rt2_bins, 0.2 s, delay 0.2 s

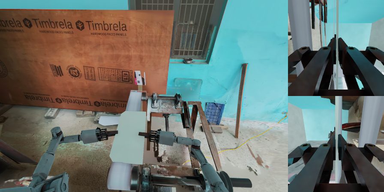R 623 31 863, 14 99 -1, 0 -1 -100, 4. L 631 187 862, 20 -98 0, 0 0 100, 4. Base. Camera 112 -3 1541, 80 3 -60, 3 -100 0

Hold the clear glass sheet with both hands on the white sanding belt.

0 127 128 128 129 129 129 21 128 131 127 129 128 128 25 128 128 128
